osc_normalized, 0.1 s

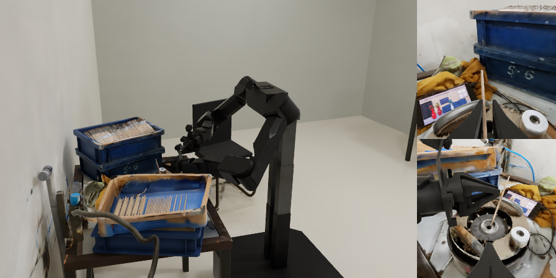R 527 -41 173, 72 64 -26, 66 -75 0, 0. L 639 43 157, 83 -55 -7, -55 -84 0, 10. Base. Camera 934 1835 942, -26 -90 -34, -96 28 0

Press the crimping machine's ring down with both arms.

[0.000, 0.000, 0.000, 0.000, 0.000, 0.000, 1.00, -0.003, -0.016, 0.004, 0.034, 0.054, -0.063, 1.00, 0.000, 0.000, 0.000]
